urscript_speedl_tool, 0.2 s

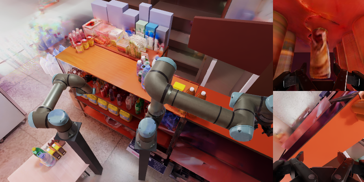R 663 787 406, 38 91 18, -26 -9 96, 88. L -522 1428 1397, 45 45 77, -86 0 50, 72. Camera 1541, 0 77 63, 100 0 0

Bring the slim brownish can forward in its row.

speedl(in_tool([0.000, 0.000, 0.000, 0.00, 0.00, 0.00]), a=5) # right
rq_move(0) # right
speedl(in_tool([-0.007, -0.002, 0.019, 0.00, 0.00, 0.00]), a=5) # left
rq_move(46) # left
